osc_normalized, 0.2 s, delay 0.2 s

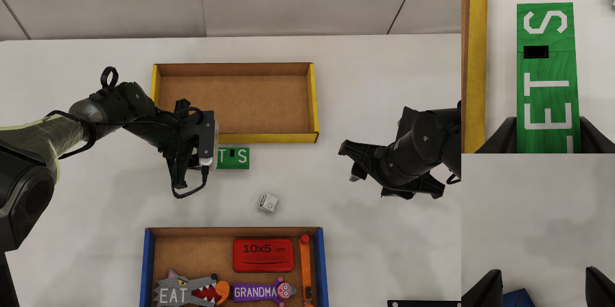R 260 -229 119, 8 15 -99, -39 -90 -17, 49. L 333 56 52, 0 -50 -87, -100 0 0, 35. Camera -9 -11 857, 40 2 -92, 0 -100 -2

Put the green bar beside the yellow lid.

[0.013, -0.069, 0.025, -0.091, -0.034, 0.165, 0.00, 0.000, 0.000, 0.000, 0.000, 0.000, 0.000, 1.00]
